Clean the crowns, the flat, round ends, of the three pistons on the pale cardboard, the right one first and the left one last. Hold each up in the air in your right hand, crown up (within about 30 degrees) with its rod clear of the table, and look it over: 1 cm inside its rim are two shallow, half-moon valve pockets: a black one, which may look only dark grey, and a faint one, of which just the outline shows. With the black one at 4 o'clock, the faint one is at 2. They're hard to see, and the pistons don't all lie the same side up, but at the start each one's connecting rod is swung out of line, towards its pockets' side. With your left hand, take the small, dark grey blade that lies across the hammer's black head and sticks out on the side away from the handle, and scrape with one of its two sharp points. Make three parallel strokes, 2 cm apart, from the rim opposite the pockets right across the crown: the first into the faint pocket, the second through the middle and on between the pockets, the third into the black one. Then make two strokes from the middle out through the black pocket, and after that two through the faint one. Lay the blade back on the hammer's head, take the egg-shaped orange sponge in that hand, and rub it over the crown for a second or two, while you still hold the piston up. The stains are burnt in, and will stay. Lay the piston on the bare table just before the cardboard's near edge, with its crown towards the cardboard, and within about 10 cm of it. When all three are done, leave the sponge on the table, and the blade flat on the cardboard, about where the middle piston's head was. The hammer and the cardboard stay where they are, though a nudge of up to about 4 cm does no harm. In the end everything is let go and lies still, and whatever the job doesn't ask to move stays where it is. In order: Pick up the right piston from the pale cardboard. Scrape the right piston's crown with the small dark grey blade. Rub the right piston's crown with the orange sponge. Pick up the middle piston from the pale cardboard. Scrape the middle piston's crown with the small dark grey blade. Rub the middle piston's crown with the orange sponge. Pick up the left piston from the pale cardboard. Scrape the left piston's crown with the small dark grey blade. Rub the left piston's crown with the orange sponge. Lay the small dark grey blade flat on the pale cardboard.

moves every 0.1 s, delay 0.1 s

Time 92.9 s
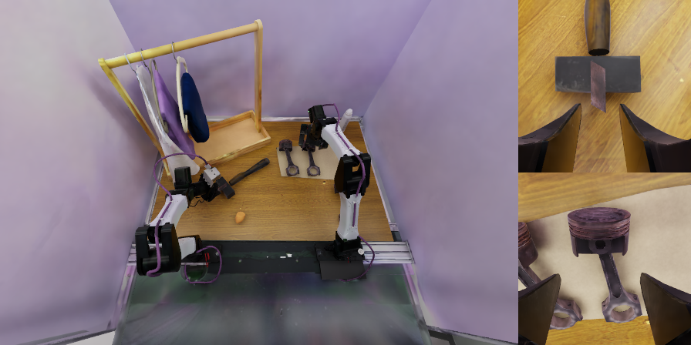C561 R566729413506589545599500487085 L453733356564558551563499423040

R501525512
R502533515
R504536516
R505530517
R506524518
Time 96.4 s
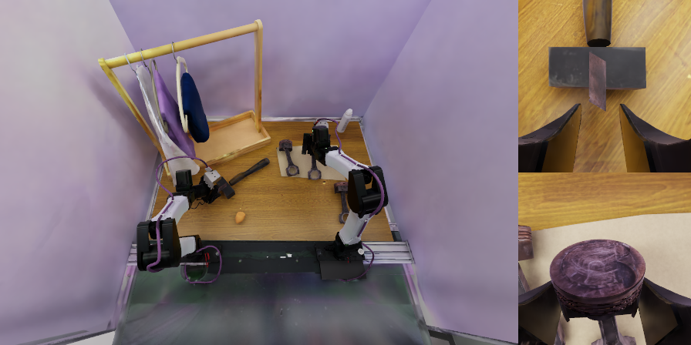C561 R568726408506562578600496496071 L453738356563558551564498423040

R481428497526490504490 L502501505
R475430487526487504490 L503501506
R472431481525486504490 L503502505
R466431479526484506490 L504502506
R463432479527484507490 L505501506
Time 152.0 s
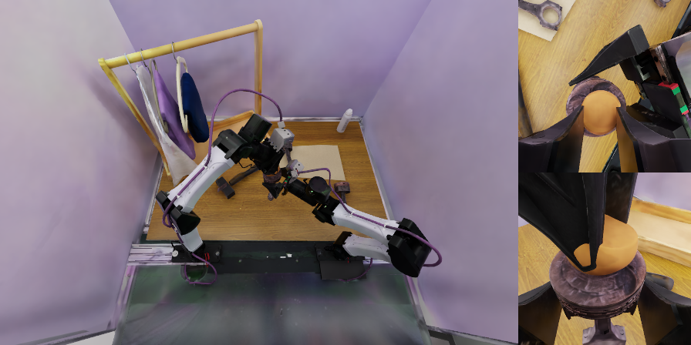C561 R509691349417499556556499583071 L516677350567572517546479414031

R501487501504500504490 L487502512
R500488501503500504490 L499503516
R500489501503500504490 L512502514
R500490501503500503490 L521504501
R500492501502500503490 L521505489
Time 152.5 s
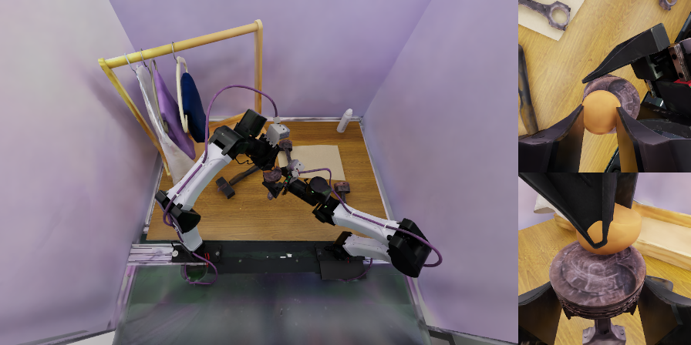C561 R509689349417497556556499583071 L514676354567572519547479415031

R500492501502500503490 L514505484
R500491501502500503490 L508504481
R500491501502500503490 L501504481
R500491501503500503490 L496505481
R500491501503500503490 L495505480
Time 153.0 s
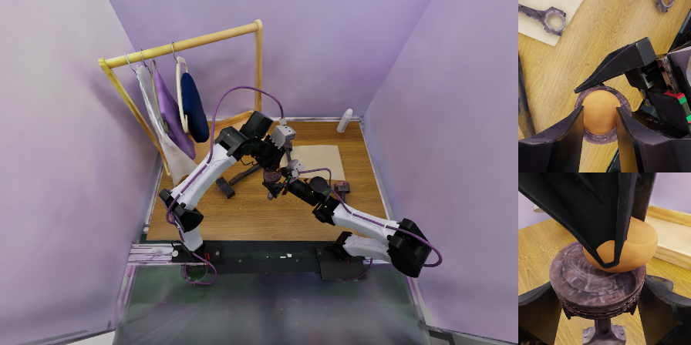C561 R509690349417498556556499583071 L518676352567572519546479414031

R501490502503501503490 L494504484498499502490
R501490502503501503490 L493503490498499502490
R501490502503502503490 L491502495498499502490
R501490502503501503490 L489501496498499502490
R500490501503501503490 L490500495498499502490
R501491502503501503490 L491500495498499502490
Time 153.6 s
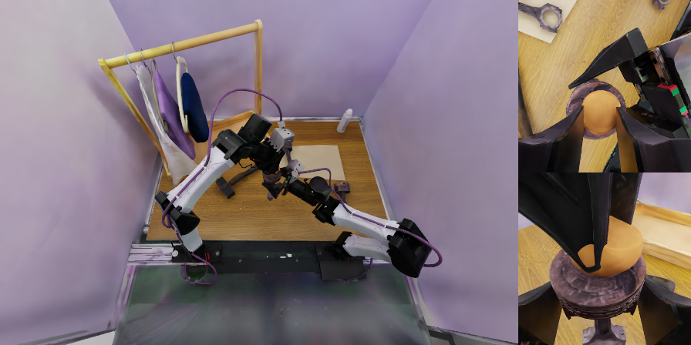C561 R509690348416498555555499584071 L517676350567572518545479413031

R500491501503501503490 L491500495
R500491501503501503490 L492500494
R500491501503501503490 L493500495
R500490501503500503490 L493500494
R500491500503500503490 L493500494
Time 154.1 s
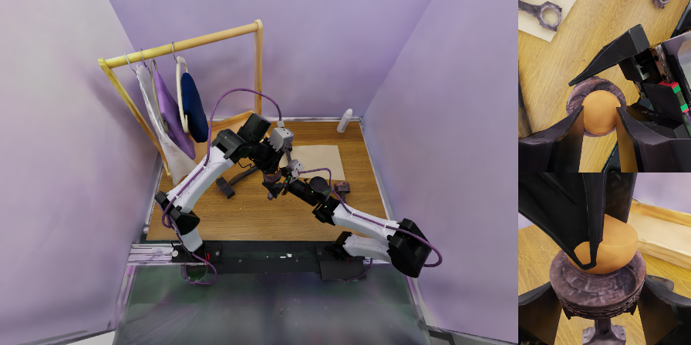C561 R509690349417498556556499583071 L516676350567572518546478414031

R500491500503500503490 L493500495
R500491500503500503490 L494500495
R500491500503500503490 L496500497
R499492500502500503490 L498501499
R499492501502500503490
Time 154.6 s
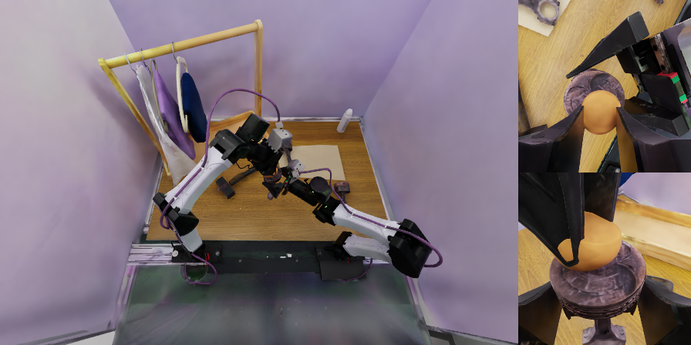C561 R509689349417497556556499583071 L515676348566573517546478414031

R499493501502500503490 L501502502
R499493500502500503490 L501502502
R499493500502499503490 L501502502
R499493500502499503490 L501501502
R499493500502499503490 L501501502
R499492500502500503490 L501501502
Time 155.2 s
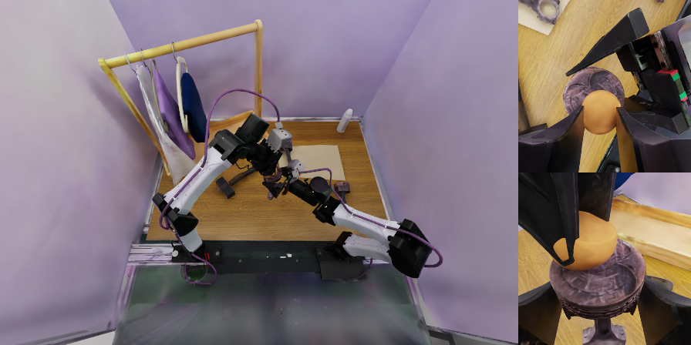C561 R509689349417497556556499583071 L514676348566573517546478414031

R499492501502500503490 L501501502
R499492501502500503490 L501501502
R499492500502500503490 L501499502
R499492500503500503490 L501497502
R499492501503500502490 L500493499
R499492500503500502490 L499488497
R502493501502501502490 L494487490
R505494501501503501490 L492486482
R513496502499509500490 L487491473
R521498503496514498490 L482493465
R530502504493519496490 L479498464499498500490
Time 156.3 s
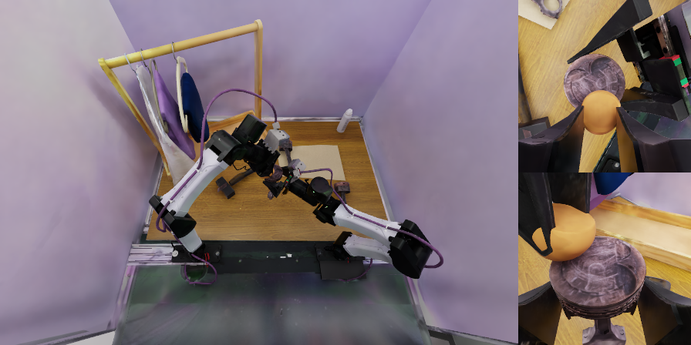C561 R511688349419496559559499581071 L510674345564574518548479415031

R535507504490522495490 L482502468499497500490
R537514505488525493490 L484509479499493502490
R538519506486526491490 L484516487498490503490
R539520506485527490490 L485518493498488503490
R541516507485527490490 L485518496499487503490
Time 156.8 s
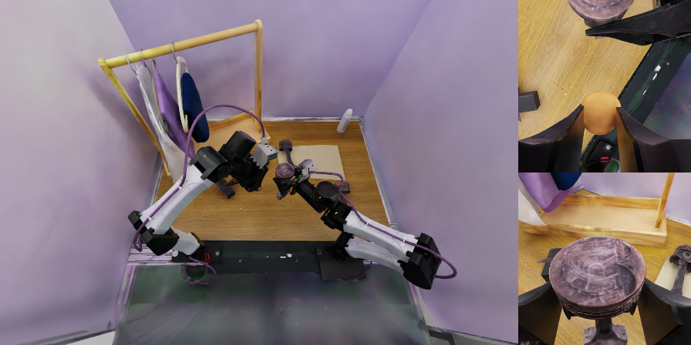C561 R522688351437504578578504562071 L500679334559578520555481419031

R542509507486527491490 L485516496500487503490
R542504506488527492490 L485516497500487503490
R542505505488527492490 L487518497500487503490
R543509503487527491490 L488520497499486503490
R544512502486528490490 L491525498499486503490
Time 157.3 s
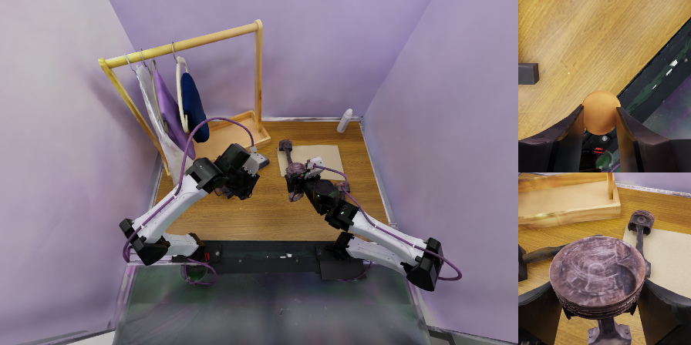C561 R536690354465519592594505535071 L491689332548584527568484429031

R545514501485528489490 L494527500499486503490
R546518501484528489490 L497530501500487503490
R547523499482527488490 L499531502500487503490
R549533496479524488490 L501532502501487502490
R551540492476522488490 L501532503501486502490
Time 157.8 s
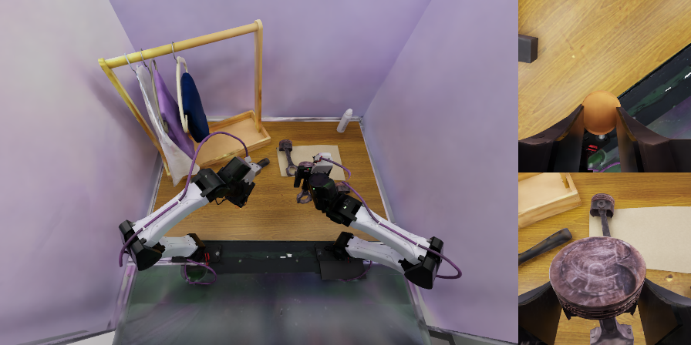C561 R547691355491532594600507507071 L485703329535589530579489440031

R548548486473518489490 L501530504501486502490
R544553481471514489490 L502528505501486502490
R533547480474508491490 L504520505502489500490
R529549480473506492490 L504522504502489501490
R528552480472505493490 L503525503501489502490
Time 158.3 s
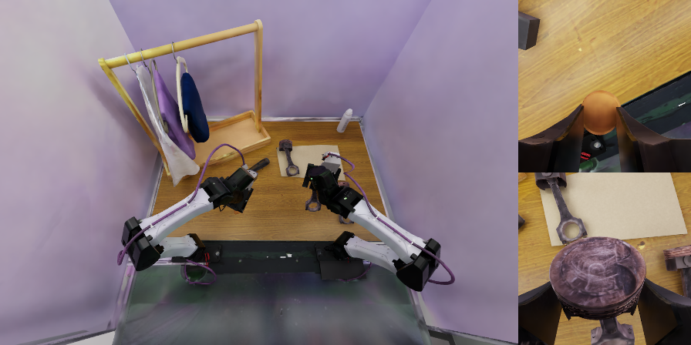C561 R560703355509552585599504487071 L482716329524591533588494452031

R525549481473503493490 L503521503501491501490
R523556483471502492490 L502524503500490502490
R521561484469500493490 L502526503500490503490
R518560483470499492490 L502525503500491503490
R515564485468497493490 L502528502499491503490
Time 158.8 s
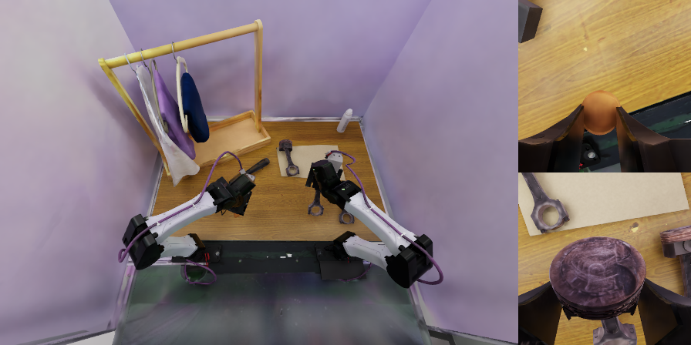C561 R565714356512568572598505480071 L480725328517592535593497462031

R513562487467496494490 L502527503500492502490
R511556486470495495490 L503523503501493502490
R510551486469494496490 L504524503501495501490
R509539486472494497490 L506522503501496500490
R507533487473494497490 L506521503501497500490
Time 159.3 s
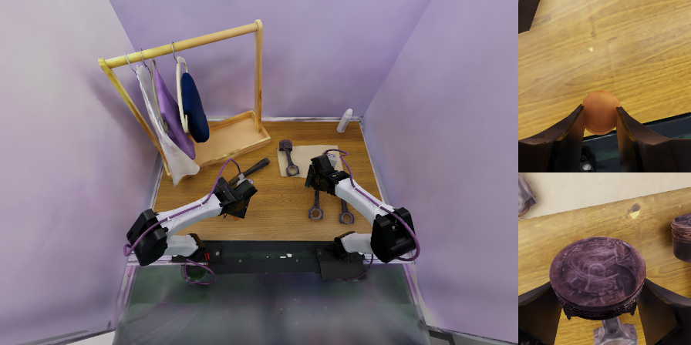C561 R567732359511584553598501478071 L478735328511593535595500469031

R506526484477494497490 L506516503
R507524480477494496490 L507513504
R509522476477495496490 L507511503
R510522474476495495490 L506512502
R511522472476496495490 L504512501
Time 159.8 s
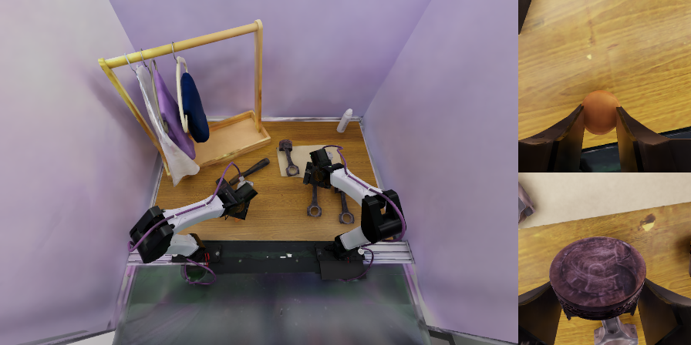C561 R566738364507589545598502481071 L479740328510593535596500471031

R512522471476496495490 L504511501
R511520470478496495490 L504508502
R511520470478496495490 L504508502
R511519470478496495490 L504509501
R511518469479497495490 L503508501
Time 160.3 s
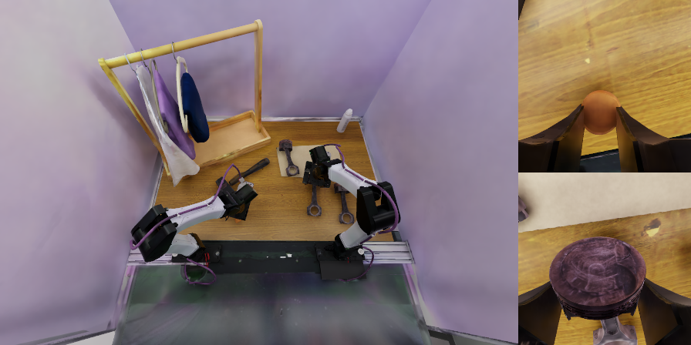C561 R566741366506592538598501482071 L479743329511593535596500471031

R511516469480497495490 L503507500
R511513468482497495490 L504504501
R511512467482497495490 L503503501
R511511467482497495490 L503503500
R511511467482497495490 L502503500
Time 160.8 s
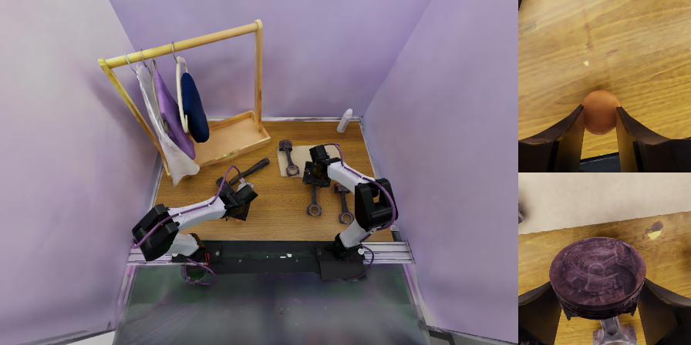C561 R566742366505593535598501482071 L479744329511593536596500471031

R511511467483497495490 L502502500
R510509467484498495490 L502501501
R509508467485499496490 L502499501
R508507468485499496490 L502498501
R508505470487500496490 L502498501
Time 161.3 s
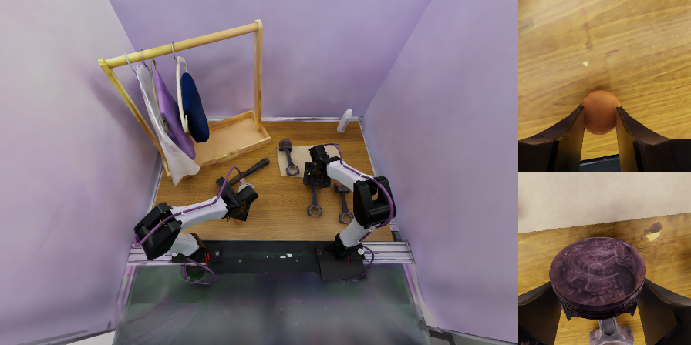C561 R567744365506595531599499484071 L479745328509593535596501472031

R507503474489500497490 L502498501
R506502478491500498490 L501498501
R505501483493500498490 L501498501
R503501486495500498490 L501498501
R502500490496500499490 L502498501
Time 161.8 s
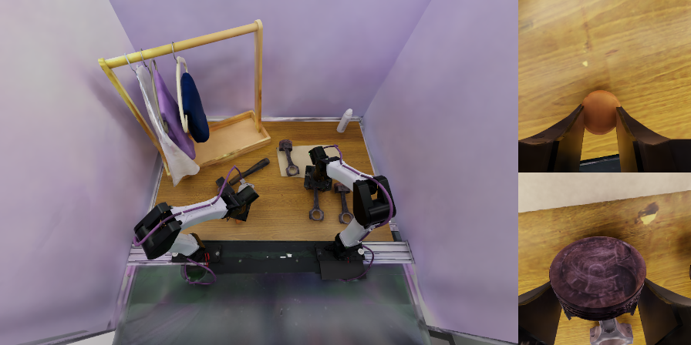C561 R569745360508597523599495485071 L479745328509593535596501472031

R502500494 L501498501
R502500497 L501498501
L501499501
hold
hold
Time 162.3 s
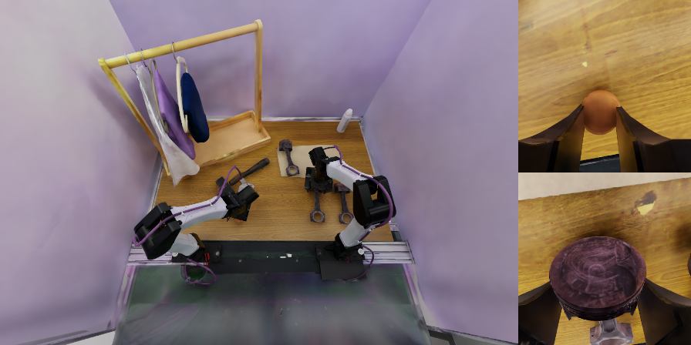C561 R569745358509597520599494485071 L479745329510593535596501472031

hold
R500500500501500500515 L500500500500500500532
R500500500501500500515 L500500500500500500532
R500500500501500500515 L500500500500500500530
R500501501
R500502501
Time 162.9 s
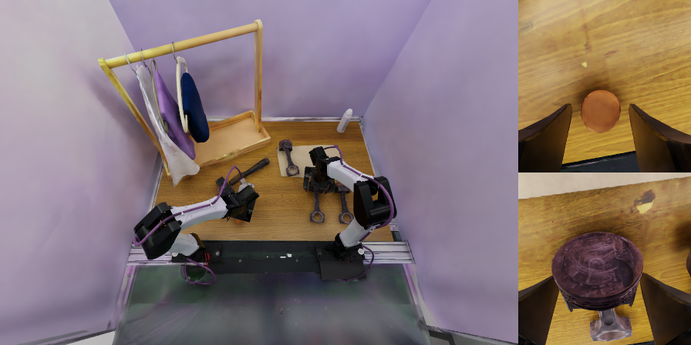C561 R569744358509597521599494485085 L480745329510593536596501472061

R500503500
R500503500
R500503500
R500503501
R500498500 L500496499
R499493500 L499492497
R498480496 L498482493
R497467493 L495472488
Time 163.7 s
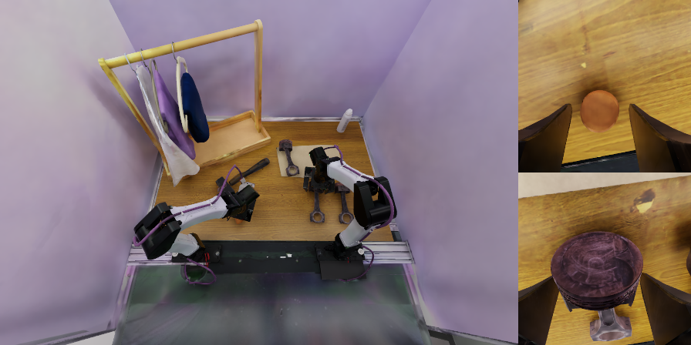C561 R569744357509597521599494485085 L480744329510593536596501471061

R495449492 L490466490502502499500
R492436494 L485464493503503498500
R488436502502500500500 L476474502505507498478
R486443505502499500500 L471483511507511498478
R483462515502499499500 L471492518508513497484
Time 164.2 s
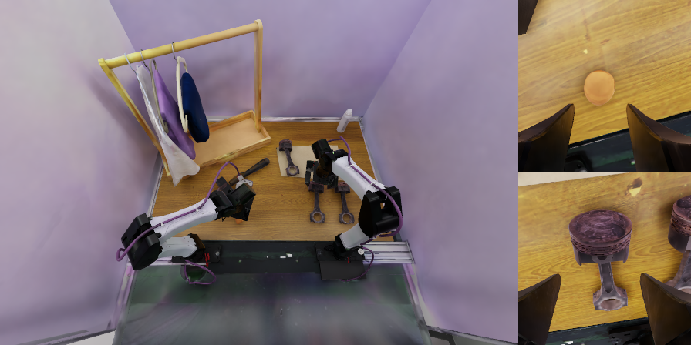C561 R567727358507597524599496485085 L479731328517590541595497468048

R480477523503498499500 L472500518508516497500
R480489525 L480505513506516497500
R478497531503498498500 L486504513507517496500
R477498536504498499500 L490502515508518495500
R474497540507498500500 L490502516508518494500
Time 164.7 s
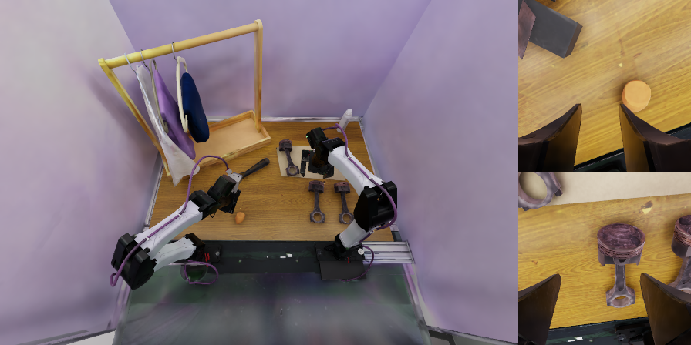C561 R561720366506596528599497489085 L468728336524584548591498458040

R472496546509497500500 L489501517509518493500
R470497549510497500500 L490501517509519492500
R470497550511497501500 L492500516510519492500
R469497551511496501500 L494499517510520491500
R470497550512496501500 L495499516511521491500
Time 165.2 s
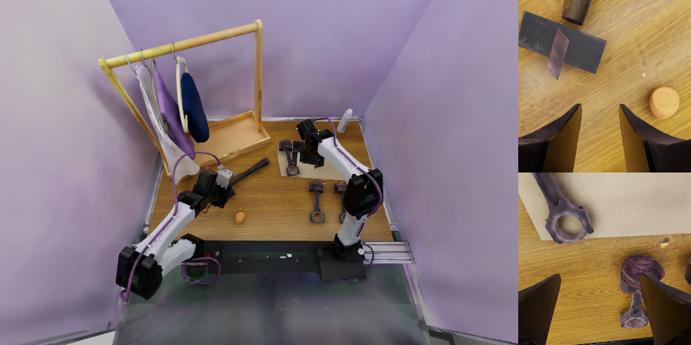C561 R553720381505593535600498492085 L461728344535578552585497448040

R469495551512496500500 L495499516511520491500
R468496551512495500500 L496501516511520491500
R468496551511495500500 L497501515510521491500
R469497549511495500500 L497501515511521491500
R472501545510495500500 L498502513510519491500
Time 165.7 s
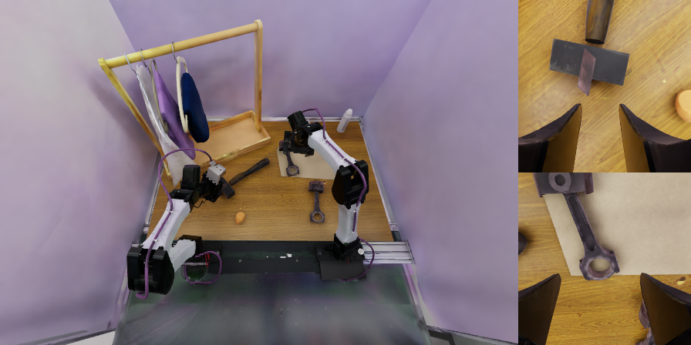C561 R544721397502589545600500495085 L455727352547570554577498436040

R475504538510495500500 L501501512511518491500
R477505532509495500500 L504501510510516492500
R481503526507496500500 L505500507509513493500
R482503523507497500500 L506502504507511494500
R484504519507497500500 L507504502506509494500
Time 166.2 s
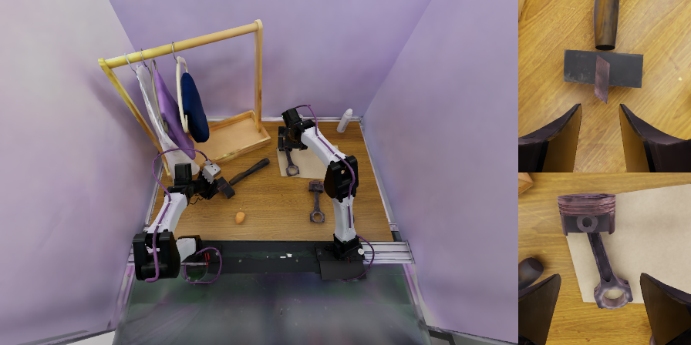C561 R539724407501587550600500498085 L452729356557564552568499427040

R486506515506498500500 L506507500504507494500
R487507513505498500500 L506509498503506494500
R488511511504498499500 L505510496502505495500
R489512508502498499500 L506509495502505495500
R490514506502498499500 L506509494501504495500
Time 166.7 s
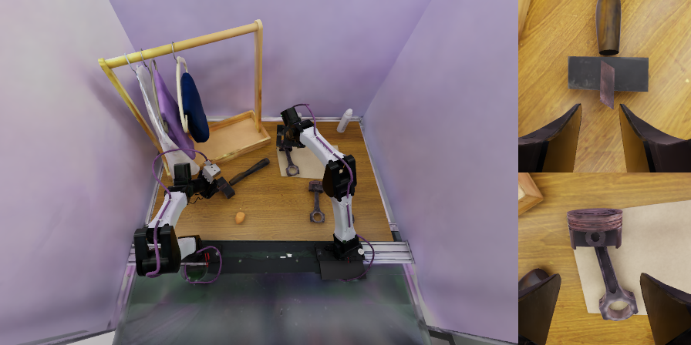C561 R537724411499584554600501499085 L452730358559561552566501424040

R491516504 L506510494501504495500
R491515504 L506510493500504495500
R491512503 L506508493500504495500
R491508504 L506506493500504495500
R491507504 L506505493500504495500
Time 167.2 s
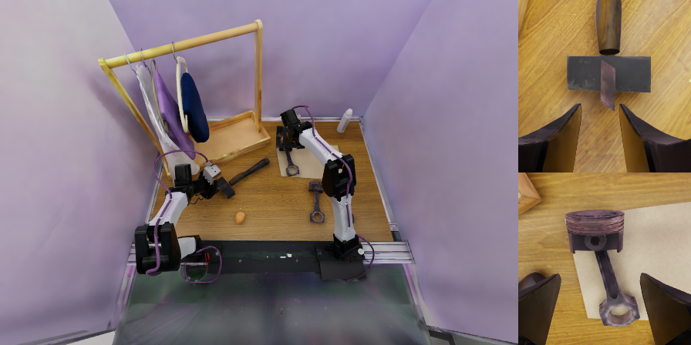C561 R537727412499584554600501499085 L452732359560561553565502424040

R491508503 L506505493500503495500
R492508502 L506505492500503495500
R493507502 L505504493500503495500
R495506501 L504501496500503496500
R498503501 L503498499501502498500
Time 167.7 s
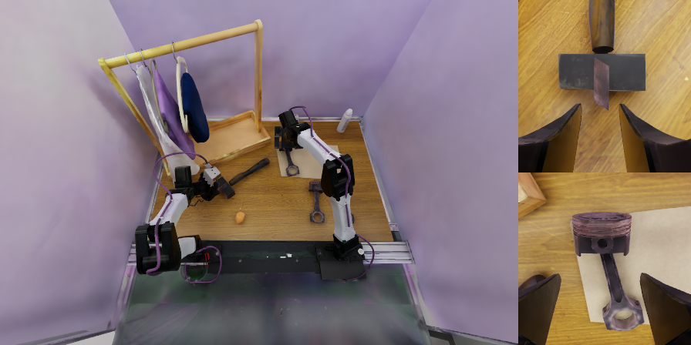C561 R535728412499584555600501501085 L453733357562559551564499423040

L502499500
hold
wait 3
R501503502
R502506503500501500500
R503516508
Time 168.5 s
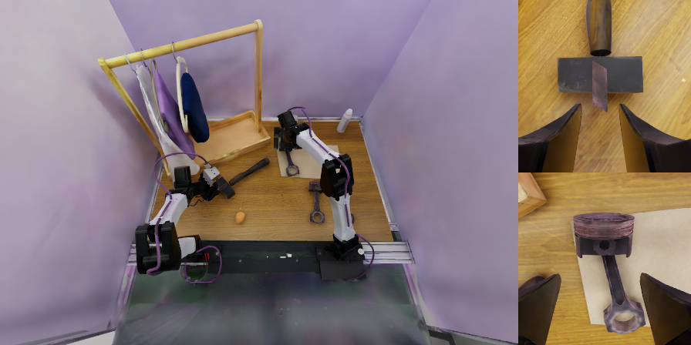C561 R535729412499584555600500501085 L453733357564558551563499422040

R504524512499503500500
R504531517
R506533520
R505524523
R504511527504502502500
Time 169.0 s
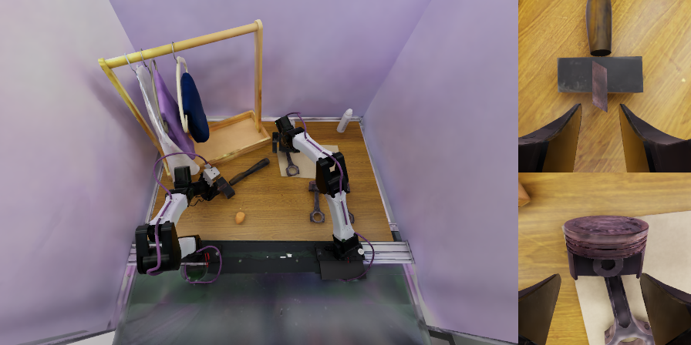C561 R534743414501586551600498501085 L453733357564558551563499422040

R503498526506502503500
R502492523506501503500
R501490517505501503500
R502490514504501502500
R502491511503501502500
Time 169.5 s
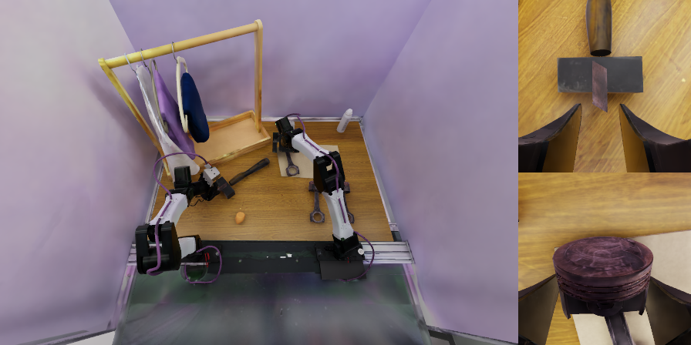C561 R535747418502585552600498500085 L453733357564558551563499422040

R503490511503501502500
R503490510503501502500
R503490510503501502500
R501491508503501502460
R502494506502500501460
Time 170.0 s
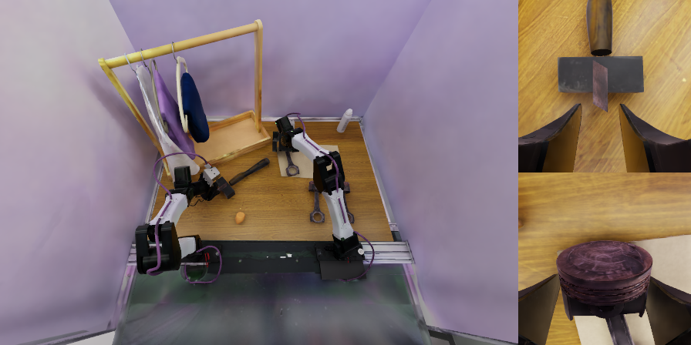C561 R535746420501584554600499499080 L453733357564558551563499422040

R500497503501500501460
R499497502501500501460
R499497502501500501460
R498497502501500501460
R498494501503500501490
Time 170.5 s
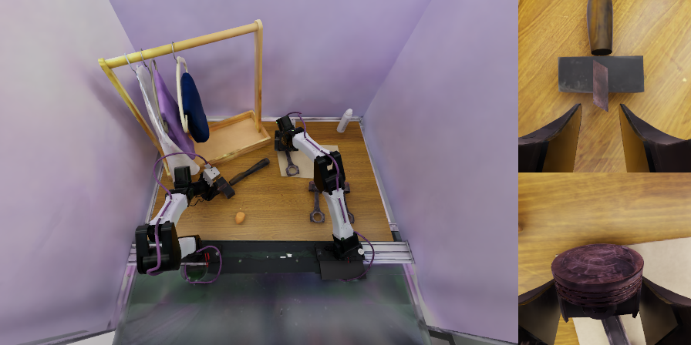C561 R535745420501584554600499499071 L453733357564558551563499422040

R498491501505500501490
R498483499510500500490 L500501500
R499475497516500500490 L500502500
R501464495523501500490 L499506499
R501453491527501499490 L498509499
R497441489531500499490 L498513499
R492429492535500500490 L497513501
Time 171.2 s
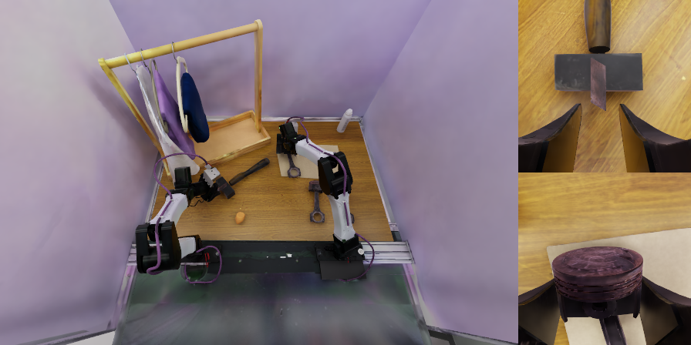C561 R538745417502577564600498499071 L453735356564559550563498422040

R490416498537499502490 L498509504
R490421506532500504490 L498504505504500500500
R492417506530501504490 L498501506504500500500
R494421506528501504490 L499500506504500500500
R495417498528500504490 L500501506503500500500
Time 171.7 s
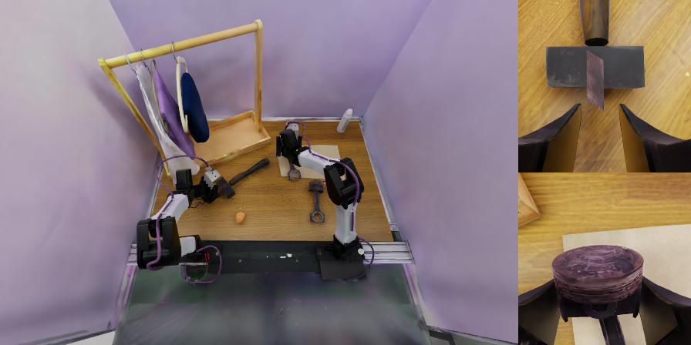C561 R537734412501561579600496502071 L453738356564559549563497422040

R494425498524500504490 L500500505
R493419496526499505490 L501500505
R493428500523500505490 L501500504
R494426496524499505490 L501500505
R491423488525495507490 L502500505
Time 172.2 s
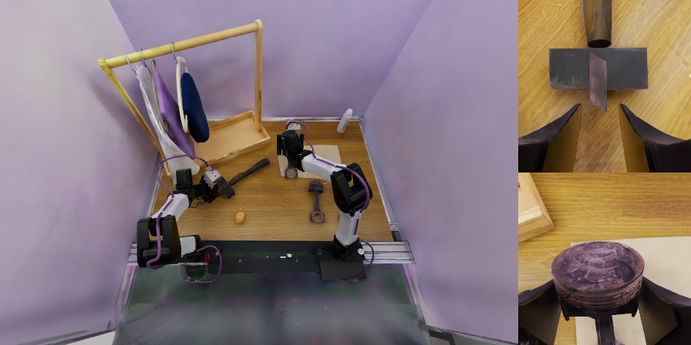C561 R536724410499550586600494504071 L453738356564559550563498422040

R491429489523496507490 L501500505
R488423483525493508490 L502500505
R486429492523494509490 L503499505
R487433492522494510490 L503499504
R483434484522490511490 L504499505
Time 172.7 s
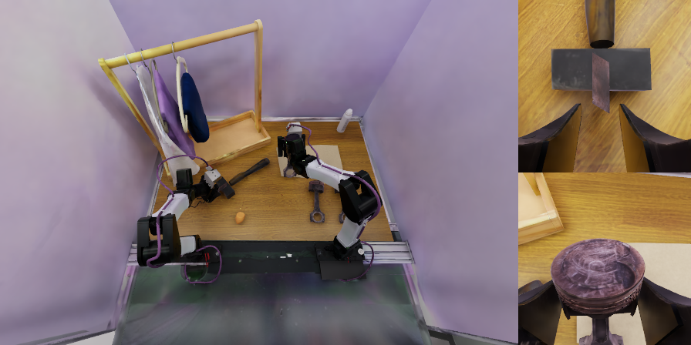C561 R536716405494542591599493510071 L453739357563559550563498422040

R479432473523485512490 L505499506
R478434472522485511490 L505499506
R474428470524482513490 L505498506
R477430483523486513490 L504497506
R477431477524484514490 L504497506
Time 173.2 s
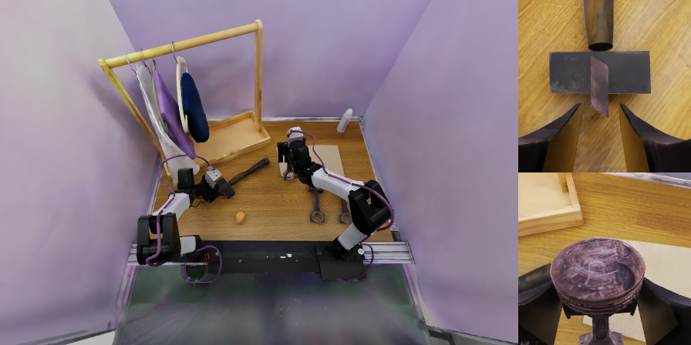C561 R532711395480536591597494524071 L454739357563559550563498422040

R480436480522487513490 L504497506
R477435471523483513490 L503497506
R474431465524481514490 L503497506
R477433473523484514490 L503497506
R480435479522487514490 L503497506
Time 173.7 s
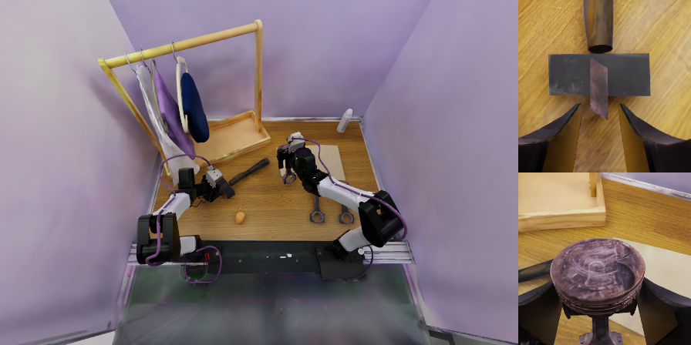C561 R529706386465529589592496538071 L454739358563559550563498422040

R478436476522485516490 L502497505
R477440466523482517490 L501497504
R477442464521482516490 L500498503
R473440459522480518490
R471437458523480520490
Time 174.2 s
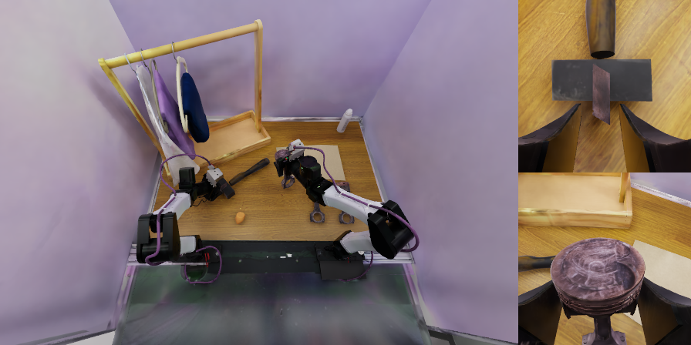C561 R524703377450522583585498552071 L455739359563558551563499423040

R475440461523482520490
R475442457523480520490
R476442459522481521490
R478441460522482521490
R482440469521486520490
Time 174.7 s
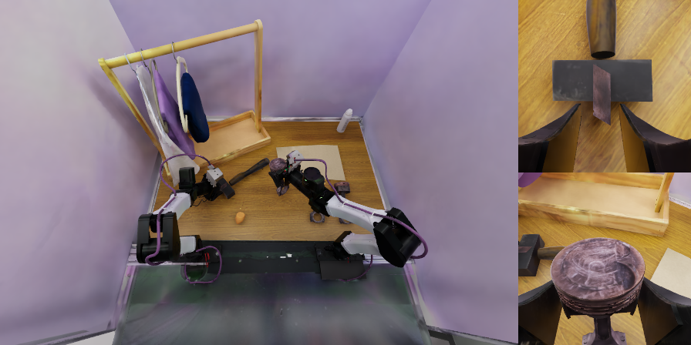C561 R517702364433513573574500567071 L455739359563558551563499423040

R484439472520487520490
R487439475519489520490
R488442474519489520490
R489443474518489519490
R490444476517490519490
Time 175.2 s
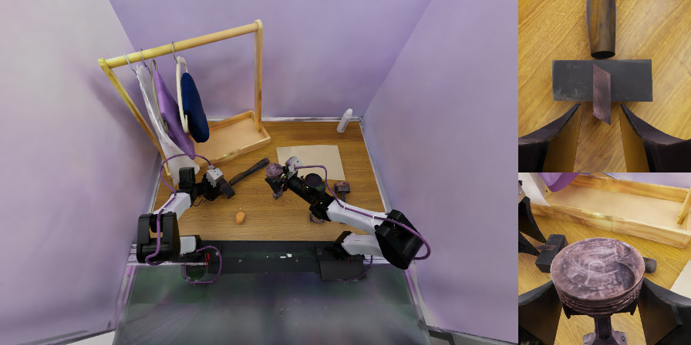C561 R513701357425507565566500575071 L455739359563558551563499423040

R492444478517491518490
R493444478516492519490
R493445478516492518490
R493446478516492518490
R495446481516493518490
